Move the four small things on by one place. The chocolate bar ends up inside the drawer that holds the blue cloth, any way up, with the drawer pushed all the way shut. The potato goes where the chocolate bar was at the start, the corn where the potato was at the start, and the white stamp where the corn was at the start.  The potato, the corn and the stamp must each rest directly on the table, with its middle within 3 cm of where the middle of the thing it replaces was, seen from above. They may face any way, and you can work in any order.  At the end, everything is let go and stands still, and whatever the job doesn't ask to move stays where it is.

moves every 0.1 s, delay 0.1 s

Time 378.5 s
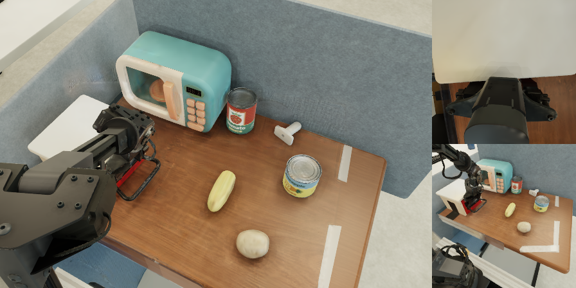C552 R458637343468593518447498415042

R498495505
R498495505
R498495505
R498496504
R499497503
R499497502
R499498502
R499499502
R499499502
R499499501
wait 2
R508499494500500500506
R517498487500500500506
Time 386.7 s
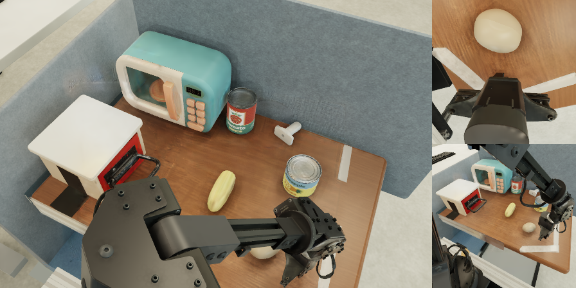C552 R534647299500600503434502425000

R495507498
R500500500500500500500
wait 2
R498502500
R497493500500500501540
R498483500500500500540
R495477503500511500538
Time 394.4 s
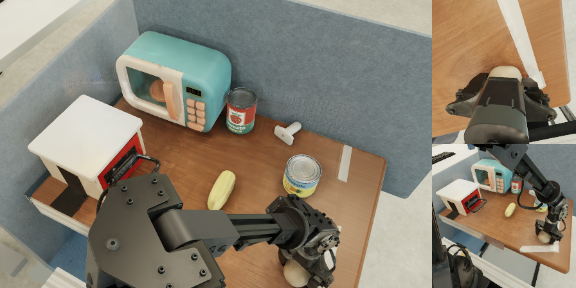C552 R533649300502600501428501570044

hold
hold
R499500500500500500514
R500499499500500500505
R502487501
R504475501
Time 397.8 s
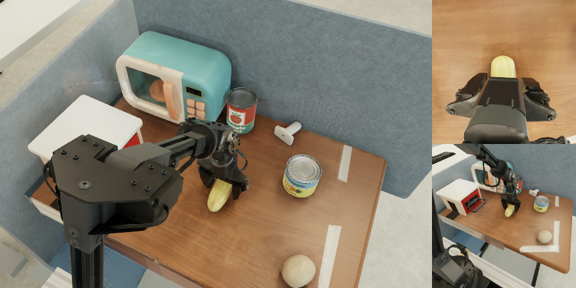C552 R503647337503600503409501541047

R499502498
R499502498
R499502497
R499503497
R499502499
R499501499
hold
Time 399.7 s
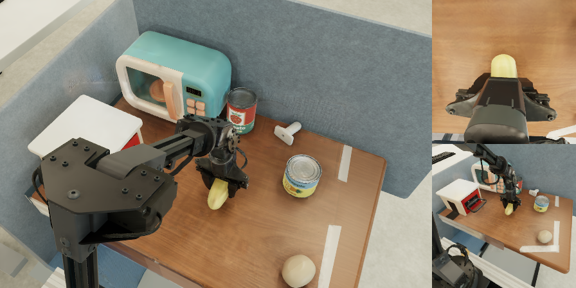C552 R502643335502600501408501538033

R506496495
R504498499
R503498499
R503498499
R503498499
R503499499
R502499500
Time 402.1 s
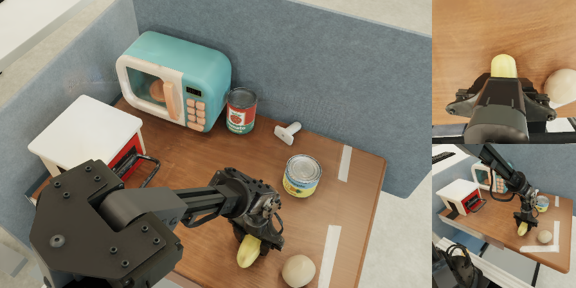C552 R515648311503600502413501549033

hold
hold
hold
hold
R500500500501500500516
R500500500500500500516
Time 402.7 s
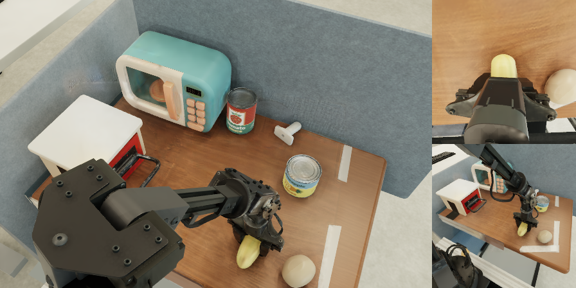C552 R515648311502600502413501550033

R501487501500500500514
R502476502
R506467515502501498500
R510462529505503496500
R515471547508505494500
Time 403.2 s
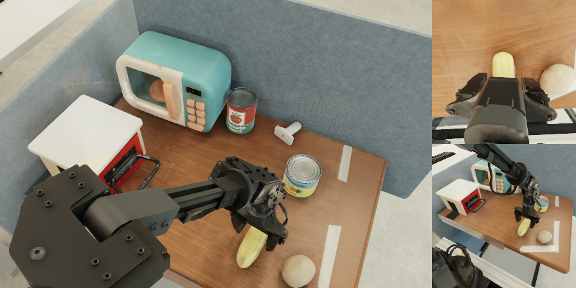C552 R517640313501600502415500553048

R518480562509506494500
R519488568508505495500
R519492569508505495500
R519497569508505495500
R519501568508505495500
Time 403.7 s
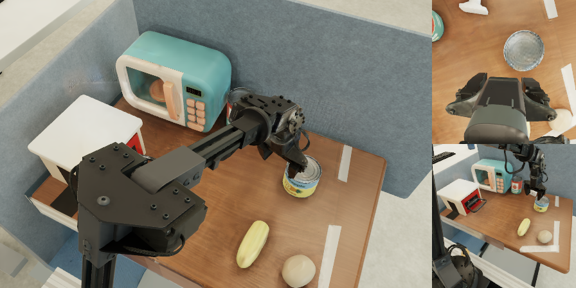C552 R529630344514597519424498565048

R519511564507505496500
R517520560507505497500
R511525541504503498500
R505525523501501499500
R500513511
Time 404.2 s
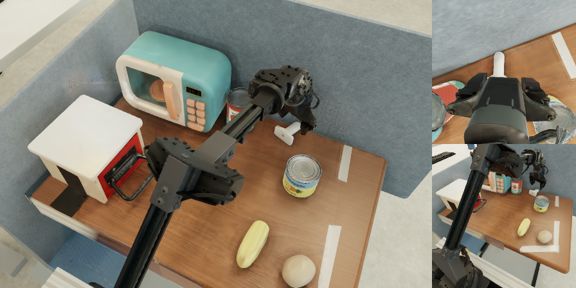C552 R539636370522593529431493572048

R497503505
R497497504
R496496504
R497497503
R496497504
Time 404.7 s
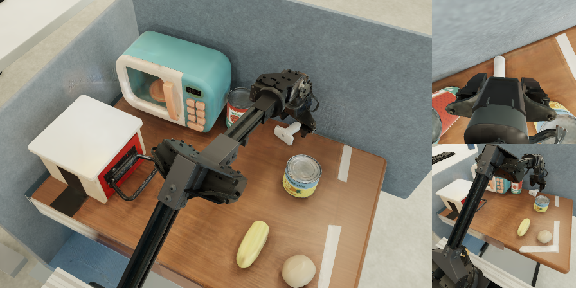C552 R540639372522593529432493573048

R497497503
R498499501
hold
hold
hold
R501506502500500499487
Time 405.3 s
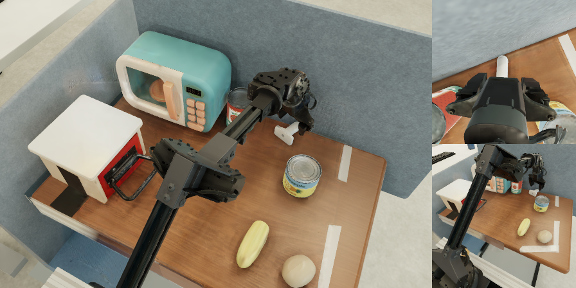C552 R539638372522593529431494572048

R502512504500500499487
R504520506500500500492
R505526507
R504522506
R502516504
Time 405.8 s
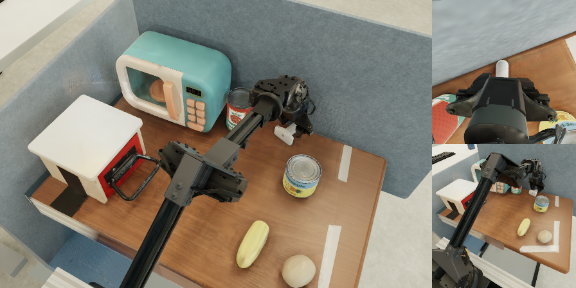C552 R540645374522593528431494572035

R502507503
R501503501
hold
hold
R501501501501499500465
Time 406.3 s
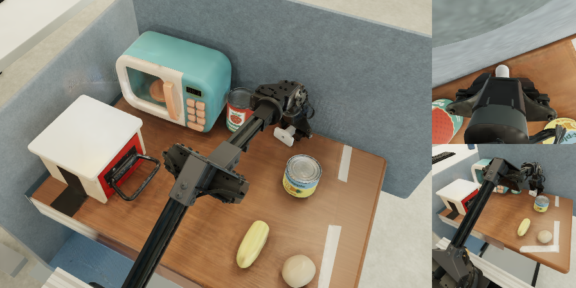C552 R540648375522593528431495572035

R501501501501500500465
R501501500500500500479
R501501500500500500482
R500501500500500500482
R500500500500500500482
R496490495
R490479492500499500490
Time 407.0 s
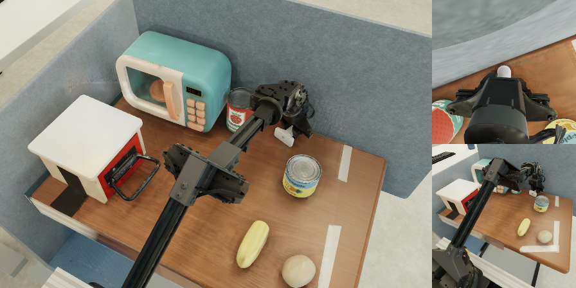C552 R540647375522593529431494572019

R485477486500498500490
R482480484501497500490
R487487490
R495492498
R498496501
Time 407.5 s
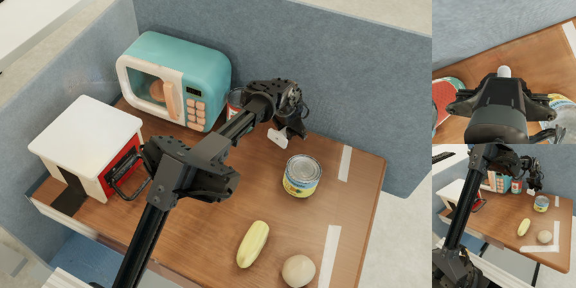C552 R536641369522593529430495571019

R497499500
R497499500
R498499501
R499499501
hold
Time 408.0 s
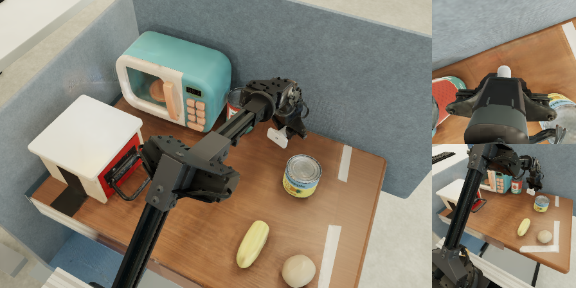C552 R535641369522593529430495571019

hold
R494498494
R488497488499499500490
R474496475499497500490
R465496465499495500490
R458497458498494501490
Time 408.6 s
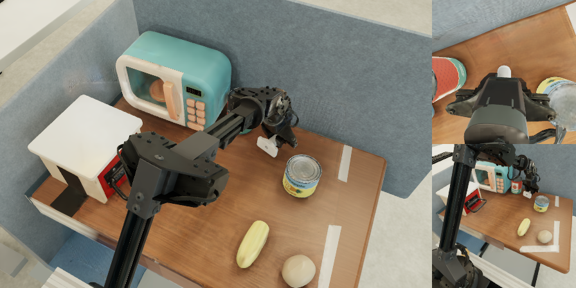C552 R528641362520594528428495569019

R456498457499494500490
R456502458499494500490
R458505459499494501490
R471509472499496501490
R483512484
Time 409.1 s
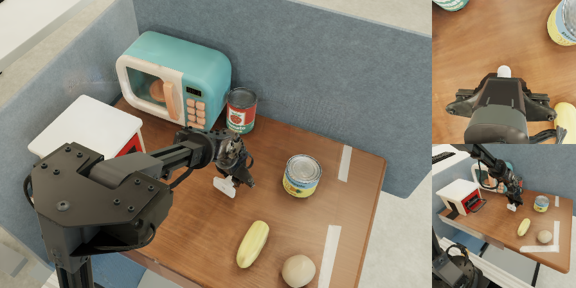C552 R507643341516595528421495561019

R493512496
R500510502
R502506503
R501504500
R502501501
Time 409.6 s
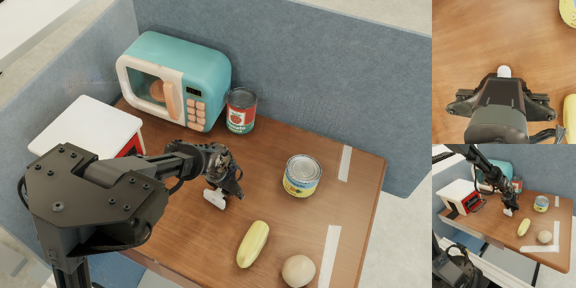C552 R503648338515595528420495560019

R502501501
R502501501
R501501501
hold
hold
hold
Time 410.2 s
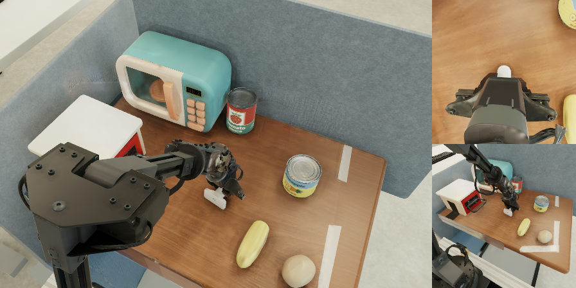C552 R503648339515595528420495560019

hold
R500500500500499500530
R500500500500499500530
R499492499500500500524
R499483498500500500506
R497465496
R496451495
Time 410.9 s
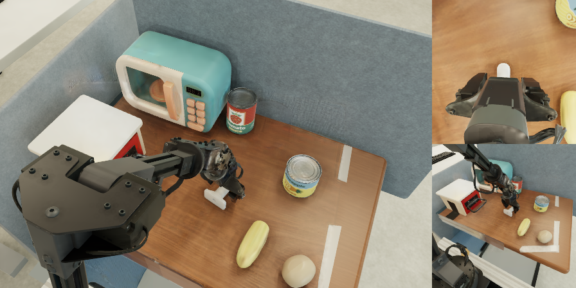C552 R503644337515595526421496561047

R491451483503499499500
R484458472503499499500
R485472474
R490482483
R494492490
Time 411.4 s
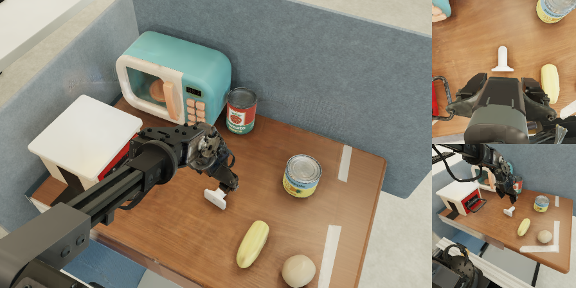C552 R499625329517594529420496560047

R497498495
R497501497
R498501498
R498501498
R498501498
R498501498
R499500498
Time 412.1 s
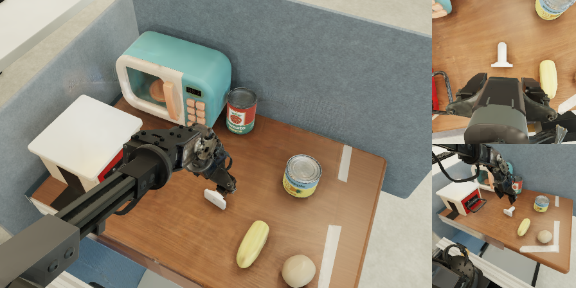C552 R498624328517594529420496560047

hold
hold
hold
hold
hold
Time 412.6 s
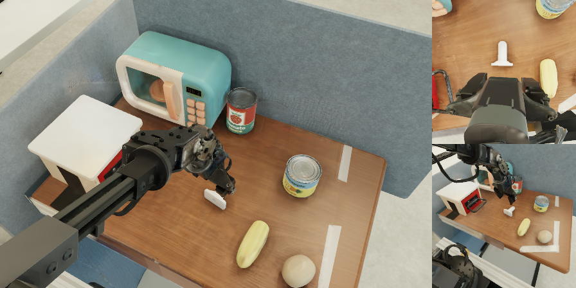C552 R498624327516594529420496560047

hold
hold
hold
hold
hold
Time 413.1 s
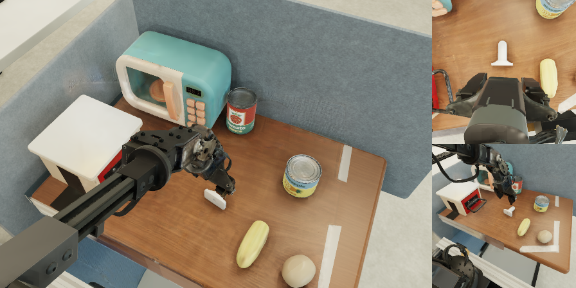C552 R498624327516594529420496560047

hold
hold
hold
hold
hold
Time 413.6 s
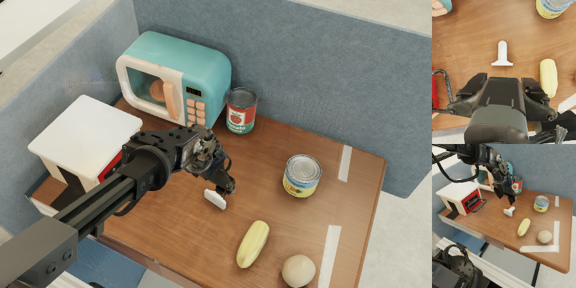C552 R498624327516594529420496560047

done
